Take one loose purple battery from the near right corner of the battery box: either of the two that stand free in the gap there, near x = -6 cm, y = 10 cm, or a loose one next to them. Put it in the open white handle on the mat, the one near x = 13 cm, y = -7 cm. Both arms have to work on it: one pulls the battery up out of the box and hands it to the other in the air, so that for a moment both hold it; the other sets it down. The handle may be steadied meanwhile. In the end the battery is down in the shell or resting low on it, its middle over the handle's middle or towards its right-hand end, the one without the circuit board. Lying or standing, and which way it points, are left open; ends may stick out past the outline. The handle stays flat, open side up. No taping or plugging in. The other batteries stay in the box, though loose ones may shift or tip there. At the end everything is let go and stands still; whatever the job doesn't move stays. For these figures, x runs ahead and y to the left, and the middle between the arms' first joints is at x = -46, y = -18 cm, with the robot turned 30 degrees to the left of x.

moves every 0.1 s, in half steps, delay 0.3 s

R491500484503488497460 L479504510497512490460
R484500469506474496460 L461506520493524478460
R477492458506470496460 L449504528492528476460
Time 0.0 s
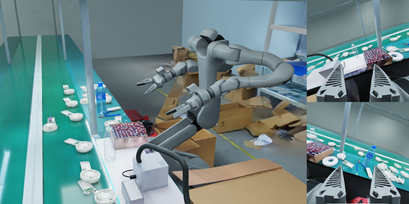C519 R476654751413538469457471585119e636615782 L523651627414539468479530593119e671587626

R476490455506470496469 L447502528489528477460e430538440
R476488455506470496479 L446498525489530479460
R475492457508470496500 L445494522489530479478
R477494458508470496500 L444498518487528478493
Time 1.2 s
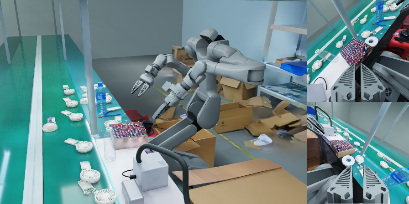C519 R468655727451555433413470539043e582644807 L502662643436577502544534583019e622574597

R485496458508470496500e391462543 L393480578480564463500e223448477
R484500462509470499500 L393482582473572456500e203414496
R487498461509470499500 L397486577469576452500e193380517
R489496460507470498500e399450519 L405490567463578450500e191348542
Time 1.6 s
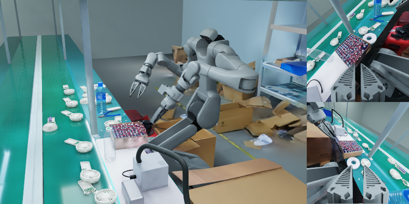C519 R467656718469560426405474518043e561641813 L499667644444582507552528581019e612582594

R488492462507470498500e399440519 L414494549457578448500e199322571
R482492485508484503500 L431488513456564458500e259322571
R481484499502496505500 L440488489452558463500e290322589
R496494499 L441484474457548472500e333342596
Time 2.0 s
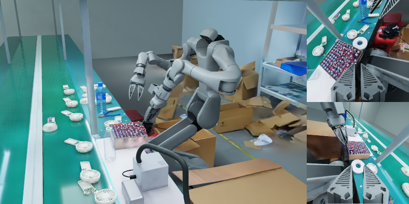C519 R468659709489565425403478495043e543634817 L489671659459588522571517568019e587582593

Re492474523 L441478476468536482500e380378590
Re490468526 L445466493484518496500e441430555
R498504506 L468482512494510498500
L485502512496510494500
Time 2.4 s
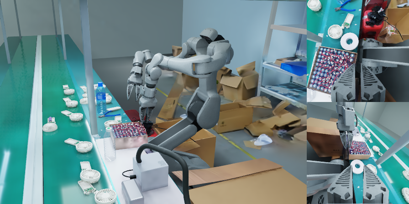C519 R465657708491566425403477491043e537630818 L484675662486598514591507541019e557564603

L487504512498510495500
Re496478518 L488504510498508495500
Re495476519 L491504507498506495500
L490502509499506497500
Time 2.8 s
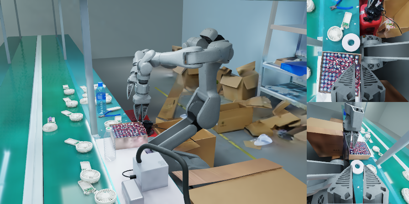C519 R465657708491567426403476490043e536627820 L479673664491599510594505532019e548556612

L491502507499506497500
L492504505497506497500
L492502505
L494500504
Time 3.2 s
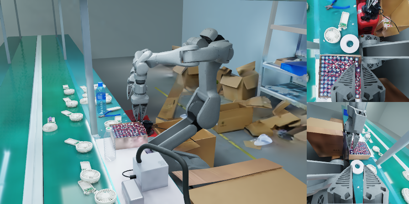C519 R465657708491567426403476490043e536625822 L478674665496599509596502528019e544555616

Re497488508
Re497490508 L496498499e498490506
L496498499e498490506
L496496500
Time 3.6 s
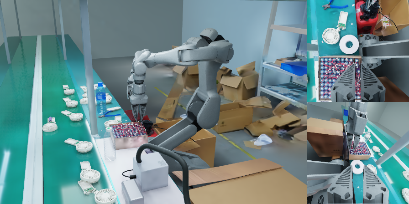C519 R465657708491566426403477490043e536624823 L477675666497600509596501526019e542555619

hold
hold
L499502504
L498506506
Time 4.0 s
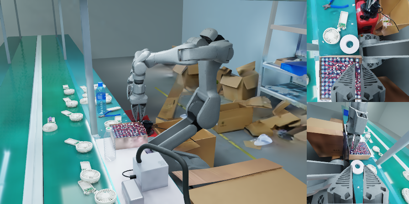C519 R465657708491566426403476490043e535623823 L477675666497600508597501526019e542554619

L499508508
L502506507
L500506506
L500508506
L499510508
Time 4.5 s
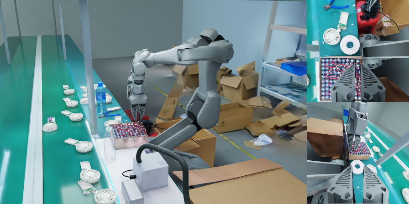C519 R465657708491566426403477490043e535623823 L476675667496600508597501526019e542554620

L500506504
L502506505
L500508504
L500512504
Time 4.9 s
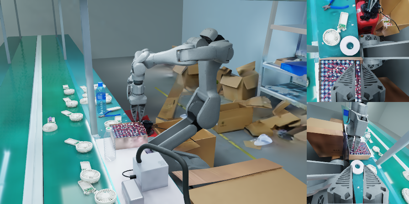C519 R465657708491566426403477490043e535623823 L476676668496600508597501526019e541555621

L500508504
L502508505
L501510503
L502512501
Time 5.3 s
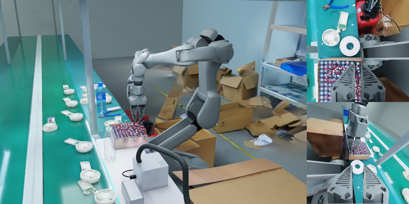C519 R465657708491566426403477490043e535623823 L475678669496600508597501526019e540556621

L502510501
L502510501
L502512501
L502512501
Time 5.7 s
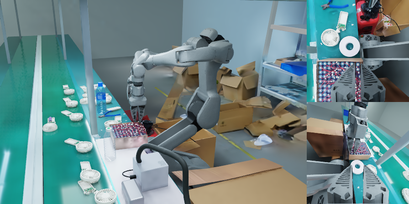C519 R465657708491566426403477490043e535623823 L475679669496600508597501526019e540557622

L502510501
L501512498
L499514497
L499514497
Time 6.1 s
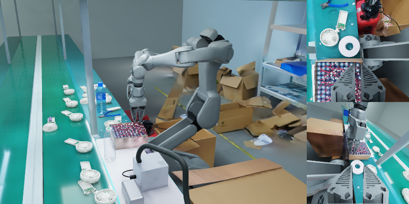C519 R465657708491566426403477490043e535623823 L475681670497600508596501526019e539558622

L499510497
L499510497
L499512497
L499514497
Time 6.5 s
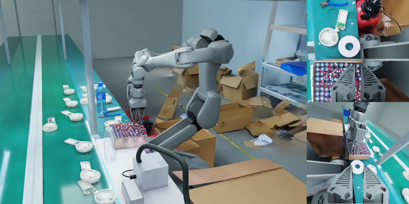C519 R465657708491566426403477490043e535623823 L475682670497600509596501527019e539559622

L501510498
L501506498
L503506499
L503506499
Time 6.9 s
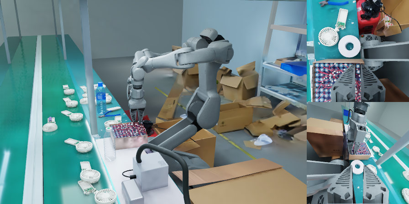C519 R465657708491566426403477490043e535623823 L475683670496600509596501527019e539560622

L503504497
L503504497
L503504499
L500500500
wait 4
L500500500500500500482
L500500500500500500482
L500500500500500500484
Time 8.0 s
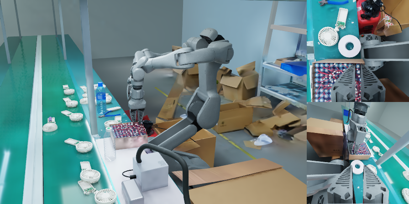C519 R465657708491566426403477490043e535623823 L474684669497600508596501526019e538560623

L500500500500500500484
L500500500500500500484
L500474500
L500448500
L498428499
L496420500
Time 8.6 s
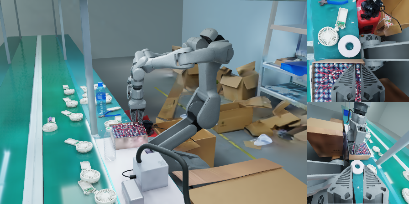C519 R465657708491566426403477490043e535623823 L475683669497600508597501526017e539559623

L494420500
L496448499
L494462511515498506490
Re498490506 L494460523531496509490
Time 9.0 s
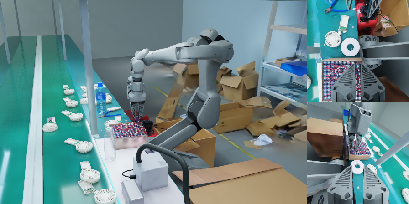C519 R465657708491566426403477490043e535623823 L475671670497600508597500526017e541552622

Re497490508 L491468531534494511490
L493480538534494511490
L492488544534496511490
L492492544534496511490
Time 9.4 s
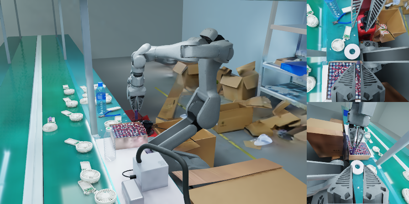C519 R465657708491566426403477490043e535622824 L473661673492597521596502527017e547551616

R502508490501502498500 L492494546537496509490
R501516481501502496500 L492496546537496509490e536562464
R494504487 L497500526521496506490
R490500488500504500500 L504508525518498502490
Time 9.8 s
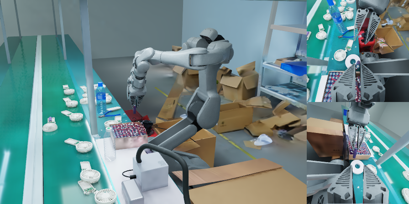C519 R466658708492567426403477490043e535622824 L471658682484588544595502530017e555558606

R492508486 L495496532521498506490
R494506487502504501500 L492498527521496506490
R492500493 L494498515514498503490
R492500493 L496498511512498502490
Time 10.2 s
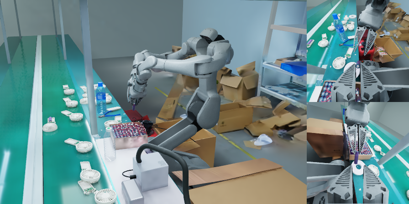C519 R466661705492567426403479491043e533623822 L470657689479579558595502532017e559566602

R491502495500502500500 L494496515511498504490
R491502495 L495498513511498504490
R492502497 L495496513510498502490
R492500497502504501500 L495496509508498501490
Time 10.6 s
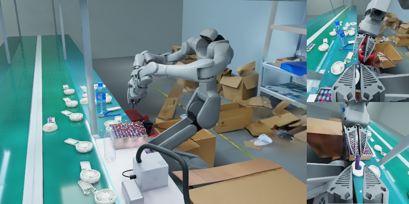C519 R466662703492568427402480492043e533624821 L469657693476572566594501533017e561570600

R492502497 L495496509508498503490
R493500495 L494496511508498503490
R492500497 L497496509508498503490
R492498499 L496496505506498502490
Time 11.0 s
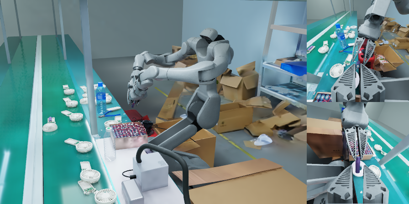C519 R466663702492568427402480493043e532624820 L468657695475567569594501533017e562573600

R491498501 L497498501
R491498501 L497496501
R493498502 L496496500
R493498502 L496496500
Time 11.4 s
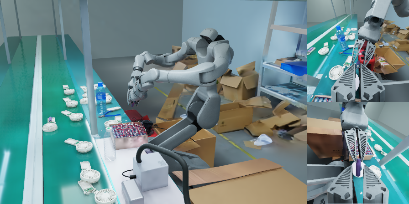C519 R466664701492568427402480493043e532625820 L468657697474565572594501534017e563575599

R495498502
R496498500
hold
hold
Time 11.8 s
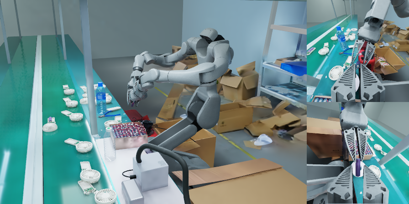C519 R466664701491568427402480493043e532625820 L468657697473564572594501534017e563575599

hold
hold
R500500500501500498460
R500500500501500498460
R503500499501500498477
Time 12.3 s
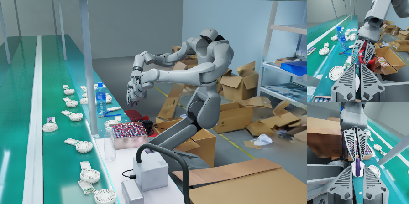C519 R465663701491568427402480494043e531625820 L467657697473564572594501534017e563575599

R502500501500500500483
R502500501500500500483
R502502501500500500483
hold
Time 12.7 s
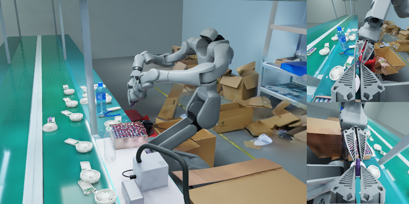C519 R465663701491569428402480494017e531625819 L467657697473564572594501535017e563575599

hold
hold
hold
L503500499500500500530
L502500501500500500530
L500500500500500500523
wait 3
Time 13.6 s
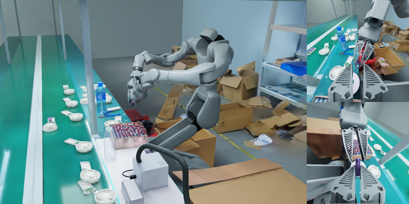C519 R465664701491569428402480494017e531624819 L467657697473564572594501535043e563575599

hold
R476502519512500496490 L504490489
R454506538524502494490 L508480477
R435492542524504498490 L507476475
R437494539523504500490 L503474474
R434504542527504497490 L506472472
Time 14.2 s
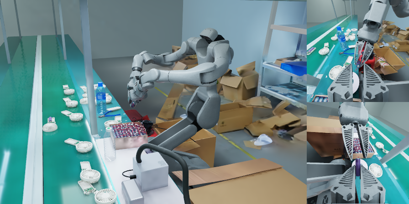C519 R465666704494573432402484492017e528623818 L468656696473564572594500534044e564574599

R439500537524504498490 L505474474
R438500530522504499490e444456473 L505476474
R446520531525504496490e444456467 L506472472
R440506531522504499490 L505474476
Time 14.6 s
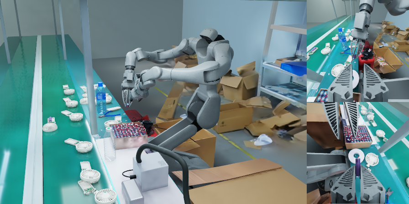C519 R455670713496585448401490491017e515616813 L470652691473564572594500534044e568572597

R447512521522502499490 L505474474
R459532519525502496490 L507474475
R464528512520504497490e460472453 L505474476
R476508502511502500490e472468477 L503482486
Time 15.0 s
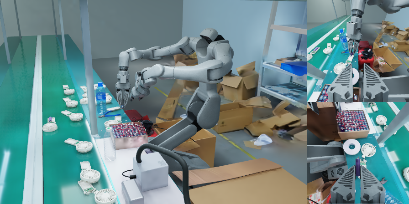C519 R446677721498593464401495490017e506609807 L472648686474564572594500534044e571570596

R474498501508502501490 L500490496
R482514504509502499490 L498492499
R489520502507502498490 L498494499
R491516501507500498490e485478488 L498494499
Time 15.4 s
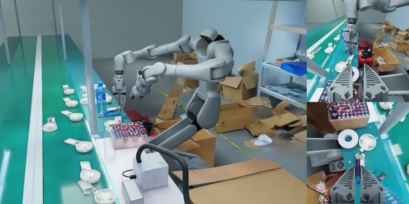C519 R441683724501597476400498491017e500606800 L473645682473564572594500535044e574568595

R493514502507500498490e484472490 L498494499
R480494497 L497494501
R489498496502500501490 L499496502
R498506499
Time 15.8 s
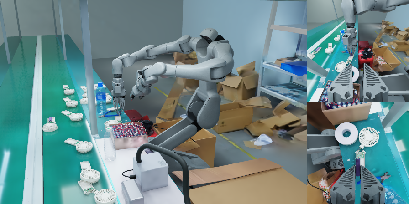C519 R440689726503598482400501492017e498605797 L473645682473564572594500535044e574568595

R496506499504498501490e489476496
R496508500e487472495
R483490494501500503490
R491494497
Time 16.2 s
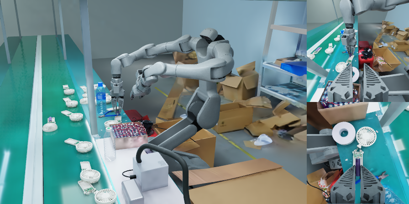C519 R439690726503599484400501492017e496603795 L473644682473564572594501535044e574568595

R500498496
hold
hold
hold
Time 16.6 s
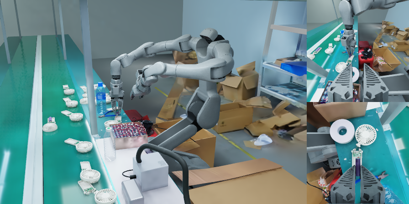C519 R437691726502599486400501492017e495600795 L473644682473564572594501535044e574568595

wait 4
R503502499
R506506496
R507508494
R506512496e494490498
R504514500501504498490e494486498
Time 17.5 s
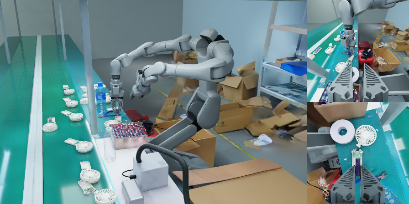C519 R437691726502599486400501492017e495599794 L473644682473564572594501535044e574568595

R491500497
R492502497
R500510500
R502512501
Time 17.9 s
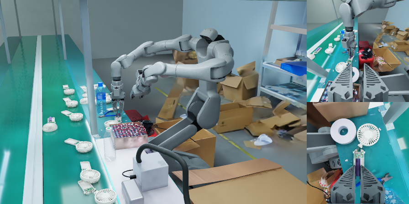C519 R439693725503599486400502493017e494598794 L473644682473564572594501535044e574568595

R504514501
R502516501
R502514501e497492501
R502510505502500501490e496488499
